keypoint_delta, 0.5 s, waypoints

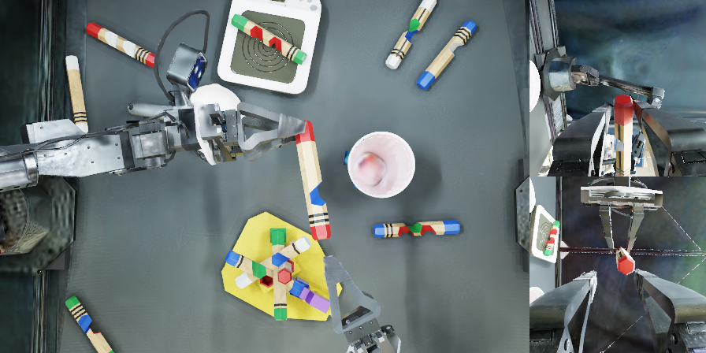R 45 591 -62, -48 7 87, -4 -100 6, 35. L 6 587 96, 99 0 15, -1 -100 7, 19. Camera 863, -5 100 7, 100 6 0

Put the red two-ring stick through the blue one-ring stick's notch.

R501490505501501500504492501 L499501500501518499501480502
